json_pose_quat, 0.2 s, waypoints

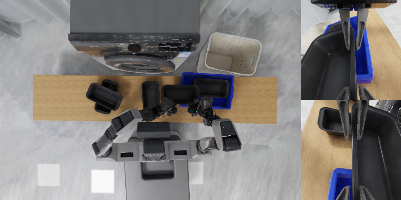R 250 -245 469, 33 42 -85, 94 -6 34, 8. L 254 -153 474, 22 -65 -73, -94 6 -33, 8. Camera 298 -15 1600, -1 2 -100, -4 -100 -2
{"right": {"position": [0.250, -0.245, 0.469], "rotation": [0.032, -0.673, -0.685, -0.276], "gripper": 0.008}, "left": {"position": [0.254, -0.153, 0.474], "rotation": [0.133, 0.594, -0.714, 0.345], "gripper": 0.008}}

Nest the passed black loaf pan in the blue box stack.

{"right": {"position": [0.251, -0.244, 0.470], "rotation": [0.033, -0.673, -0.685, -0.277], "gripper": 0.000}, "left": {"position": [0.255, -0.153, 0.477], "rotation": [0.133, 0.592, -0.714, 0.349], "gripper": 0.040}}
